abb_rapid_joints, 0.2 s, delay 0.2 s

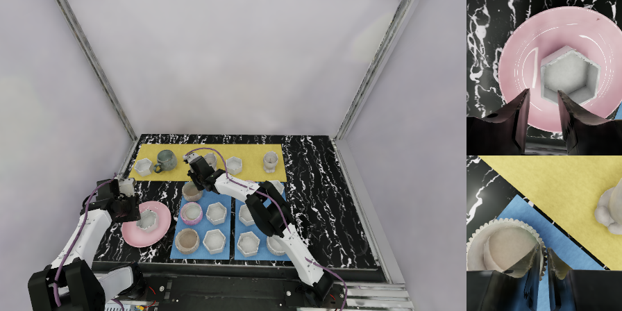R joints 48 138 110 -14 4 3, 423 144 49, 55 49 -67, 67 -74 1, 7. L joints 17 65 40 -36 4 7, 235 370 87, 49 7 -87, 15 -99 1, 30. Camera -121 -54 885, 65 4 -76, 4 -100 -2
T_ROB_R: MoveAbsJ [47.8,138.3,109.6,-13.8,4.3,3.4], vmax, fine, tool0;
T_ROB_R: g_MoveTo 6.9;
T_ROB_L: MoveAbsJ [17.1,65.1,40.1,-36.1,4.5,7.4], vmax, fine, tool0;
T_ROB_L: g_MoveTo 29.9;

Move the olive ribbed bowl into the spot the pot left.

T_ROB_R: MoveAbsJ [47.3,138.7,109.8,-12.4,4.5,3.9], vmax, fine, tool0;
T_ROB_R: g_MoveTo 0.0;
T_ROB_L: g_MoveTo 30.5;
